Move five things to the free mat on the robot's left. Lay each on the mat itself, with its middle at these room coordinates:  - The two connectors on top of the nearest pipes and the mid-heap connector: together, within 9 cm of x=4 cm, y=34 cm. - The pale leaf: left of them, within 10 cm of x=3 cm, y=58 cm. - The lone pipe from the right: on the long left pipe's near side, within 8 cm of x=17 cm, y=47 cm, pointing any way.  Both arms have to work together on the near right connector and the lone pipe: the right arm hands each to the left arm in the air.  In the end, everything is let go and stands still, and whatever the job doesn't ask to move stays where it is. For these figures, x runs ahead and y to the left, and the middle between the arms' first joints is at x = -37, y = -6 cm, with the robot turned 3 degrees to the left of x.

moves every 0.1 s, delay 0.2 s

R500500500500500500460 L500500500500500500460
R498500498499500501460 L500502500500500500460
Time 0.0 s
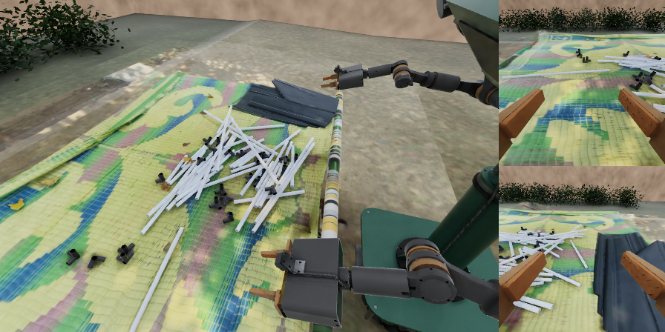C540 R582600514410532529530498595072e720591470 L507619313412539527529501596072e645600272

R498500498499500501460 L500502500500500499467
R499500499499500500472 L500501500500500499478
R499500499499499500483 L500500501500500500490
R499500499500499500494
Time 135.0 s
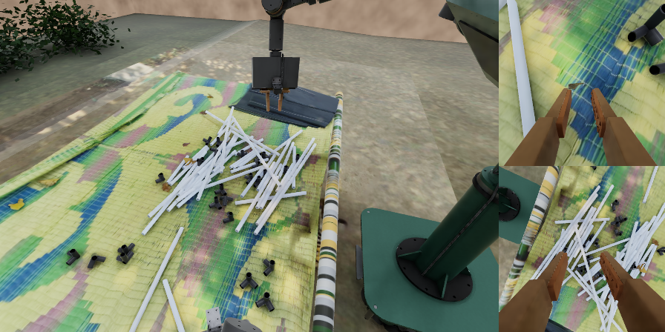C540 R523593435500594466401497490030e591495440 L485658300486584553597500526018e569585243

L498502507
L499502507
L498501506
L498502505
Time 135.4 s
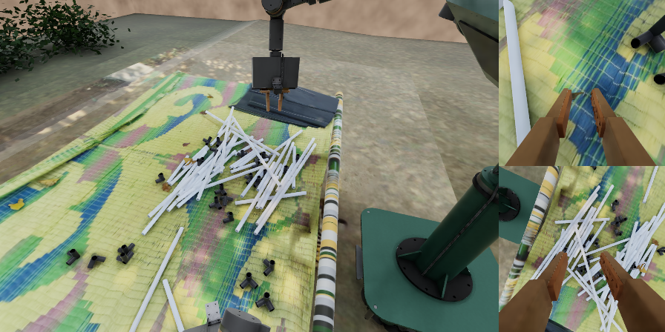C540 R523593435500594466401497490030e591495440 L484659303486584552596500527018e568586245

L499502505
L499501504
L499501503
L499501503
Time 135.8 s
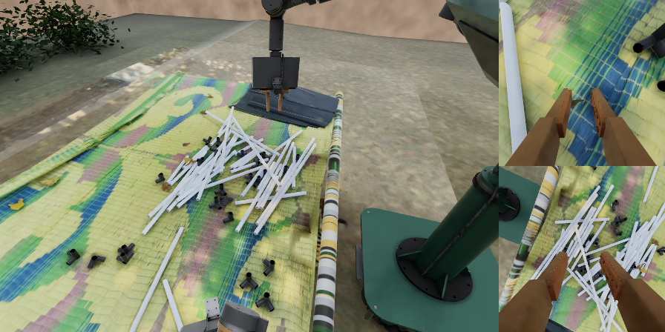C540 R523593435500594466401497490030e591495440 L483659305486584552596500527018e567587246

L499501503
L499501503
L499502503
L499501503
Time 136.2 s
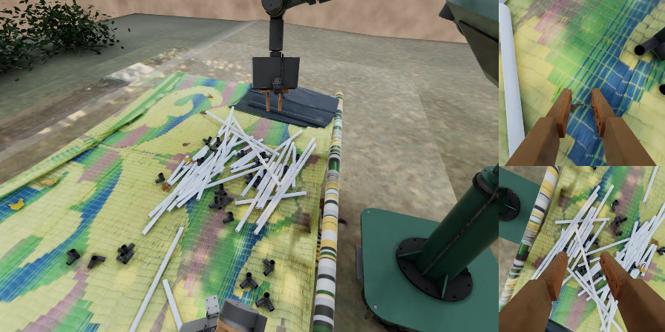C540 R523593435500594466401497490030e591495440 L483660306486584552596500527018e567587247

L500501503
L499501502
L499501502
L499501503
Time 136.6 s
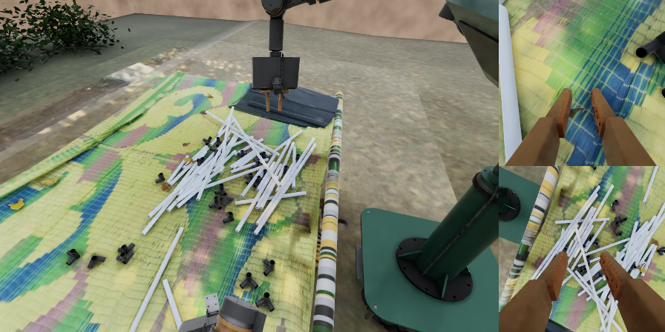C540 R523593435500594466401497490030e591495440 L483661307486584552596500527018e566587248

L499502503
L499502503
L500501502
hold
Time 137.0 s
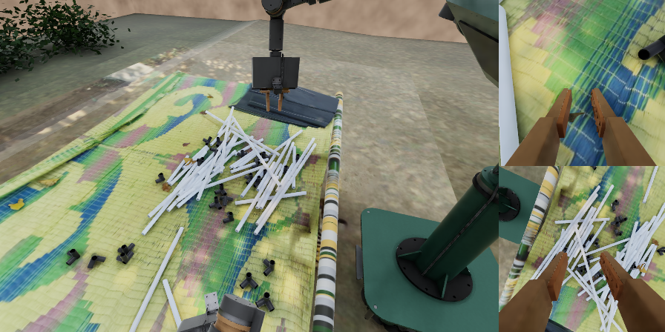C540 R523593435500594466401497490030e591495440 L482661308486584552596500527018e566588249

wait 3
L500501501499500500495
L499502501499500501495
L499503501
L500503501
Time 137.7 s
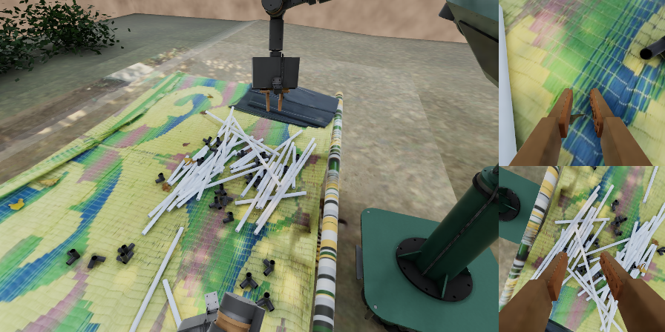C540 R523593435500594466401497490030e591495440 L482662308486584552596500527016e566588249

L500502501
L499502500
L499503500
L500503501
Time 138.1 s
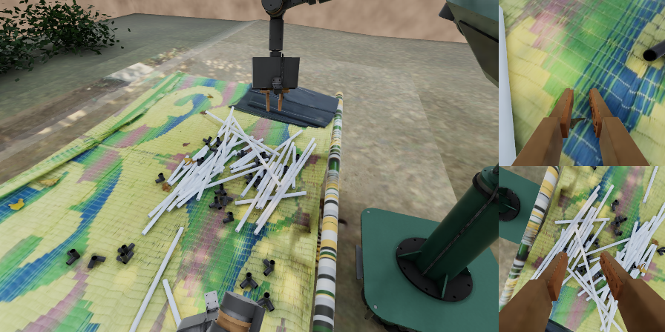C540 R523593435500594466401497490030e591495440 L482663309485584552596500527014e566588250

L500502501
L500502500
L500503500
L500503500
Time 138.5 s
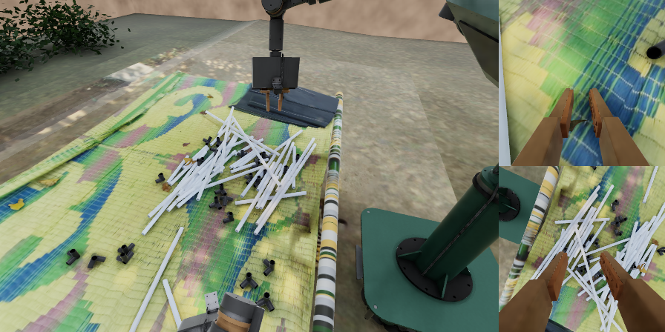C540 R523593435500594466401497490030e591495440 L482664309485584552596500527014e566588250

L500500500
L500500500
hold
hold
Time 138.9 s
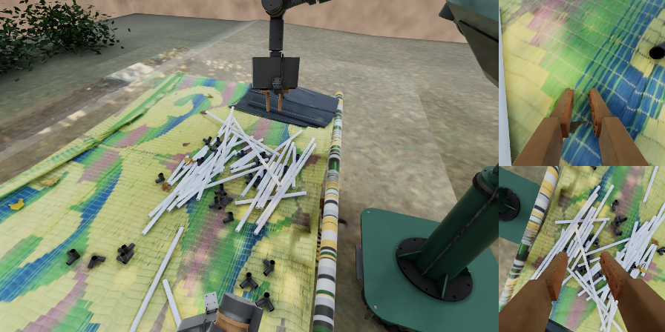C540 R523593435500594466401497490030e591495440 L482664309485584552596501527014e565588251

L500501498500501500500
L501503496501503500500
L501503493
L501502491
L502502494
L502502492
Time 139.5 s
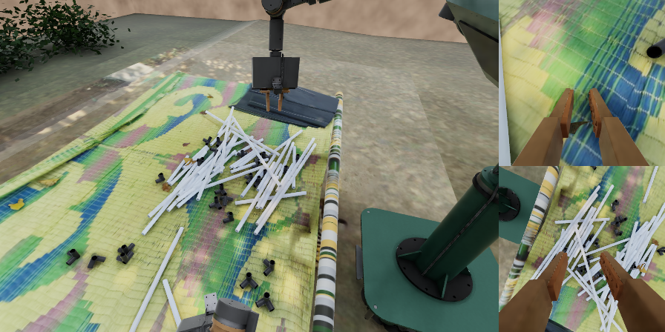C540 R523593435500594466401497490030e591495440 L482664309486583554597501524014e565588250

L503502490
L503501489
L504501489
L503502493
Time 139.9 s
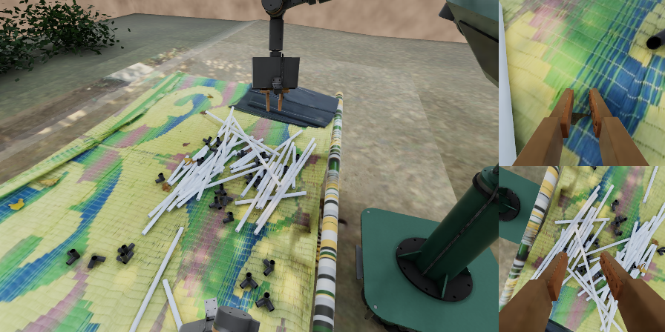C540 R523593435500594466401497490030e591495440 L482664307486583554597501524014e566587249

L503502493
L503501491
L503502489
L503501490
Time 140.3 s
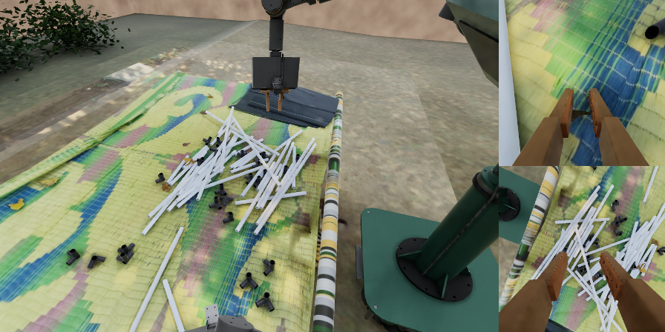C540 R523593435500594466401497490030e591495440 L483664303485583554597501524014e567587247

L503501490
L503502489
L503501489
L504501489
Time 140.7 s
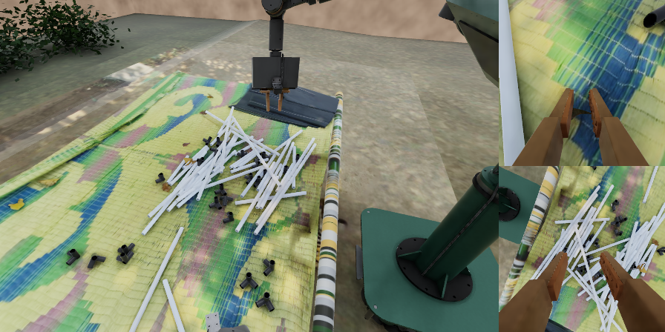C540 R523593435500594466401497490030e591495440 L484664299485583554597501524014e568586245

L503502489
L502502494
L502501494
L503501491
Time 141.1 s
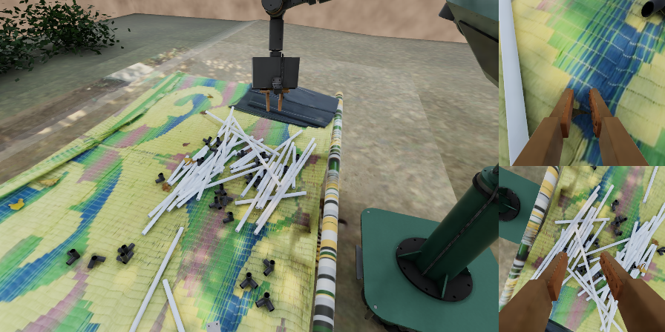C540 R523593435500594466401497490030e591495440 L485664295485583554597501524014e569586243

L503501489
L503501490
L502501494
L502501494
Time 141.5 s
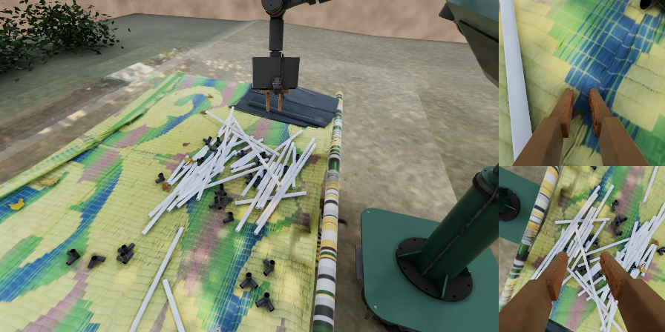C540 R523593435500594466401497490030e591495440 L485664292486583554597501524014e570585242

L503501491
L503501490
L503501489
L503501489
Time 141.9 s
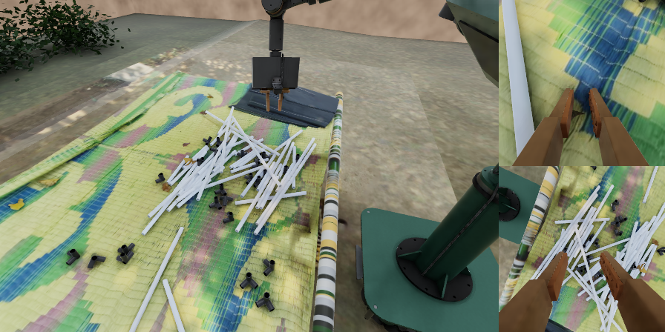C540 R523593435500594466401497490030e591495440 L486664289486583554597501524014e571585240

L504501490
L504501490
L503501490
L503501490
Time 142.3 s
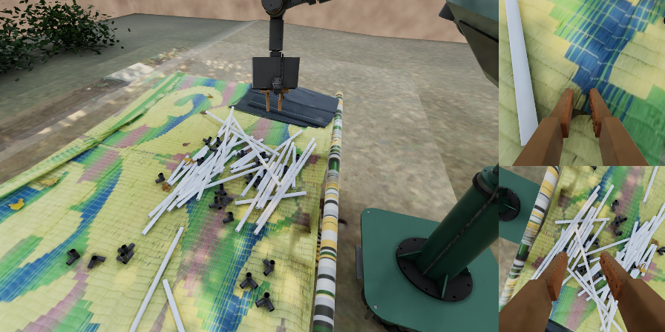C540 R523593435500594466401497490030e591495440 L487664285486583554597501524014e572584239

L502501494
L501497498500500500504
L500493499
L500491499
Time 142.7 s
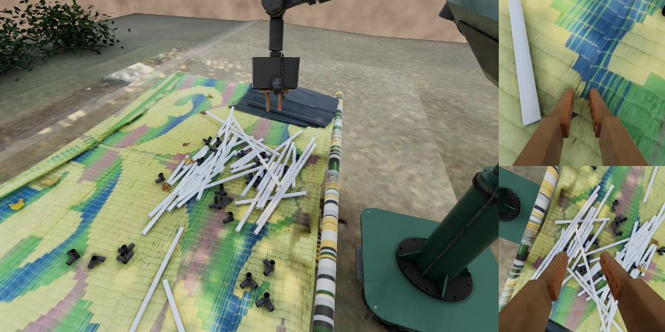C540 R523593435500594466401497490030e591495440 L488664282486583553597501524015e573583237

L500493500
L501493499499500499517
L500492500499499499517
L500491500500500500509
